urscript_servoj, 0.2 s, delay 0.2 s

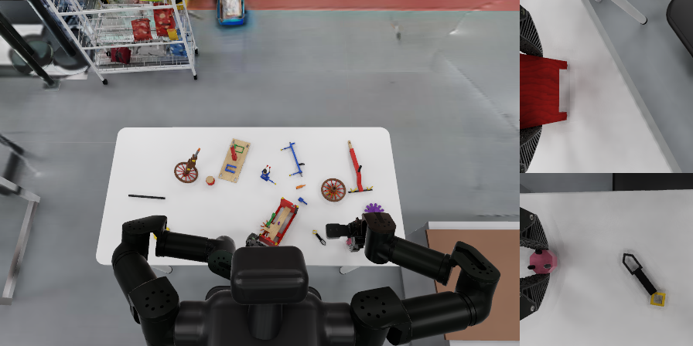R joints -62 -78 98 -131 -1 51 49, 282 -329 19, -1 0 -100, 100 3 -1, 27. L joints -56 37 -103 -128 -82 -16 -72, 274 -15 37, 44 -25 -86, 50 86 0, 74. Camera 29 1 1346, 37 1 -93, 1 -100 -1
servoj([-1.0827, -1.3580, 1.7088, -2.2920, -0.0163, 0.8982, 0.8520]) # right
rq_move(182) # right
servoj([-0.9801, 0.6535, -1.7985, -2.2276, -1.4265, -0.2803, -1.2525]) # left
rq_move(54) # left

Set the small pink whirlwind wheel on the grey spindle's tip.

servoj([-1.1722, -1.3761, 1.6668, -2.3659, 0.0132, 0.9353, 1.0064]) # right
rq_move(255) # right
servoj([-0.9771, 0.6496, -1.8000, -2.2289, -1.4286, -0.2784, -1.2572]) # left
rq_move(166) # left
